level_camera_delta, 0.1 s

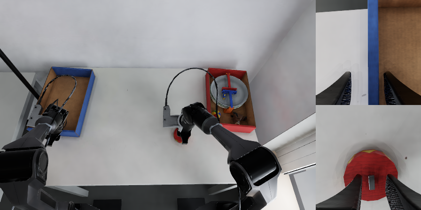R 131 806 317, -2 100 4, 4 -4 100, 31. L -408 814 306, -40 91 3, 6 -1 100, 40. Camera 850, 3 87 48, 100 -3 0

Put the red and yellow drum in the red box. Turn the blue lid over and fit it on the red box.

R502506498499492500499 L500500500500500500501
